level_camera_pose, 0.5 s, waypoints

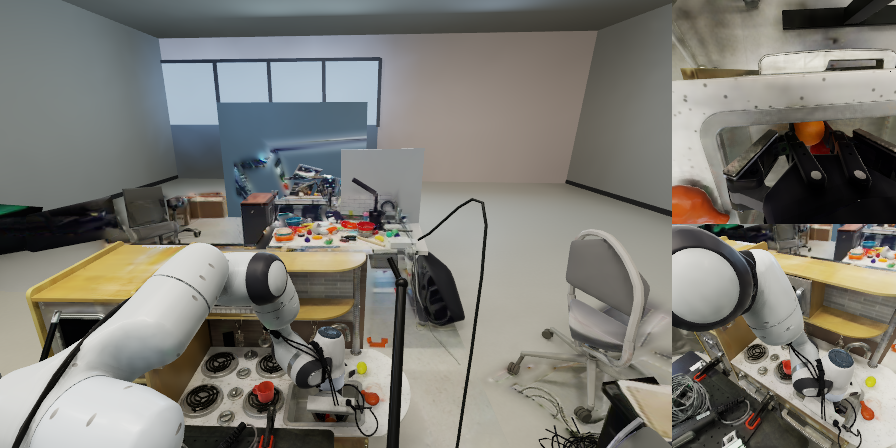R -17 927 811, 0 100 -1, -100 0 7, 39. Camera 884, 0 30 95, 100 0 0
R496732453500600499400500507039

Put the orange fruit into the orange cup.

R487712454500600499400500504000
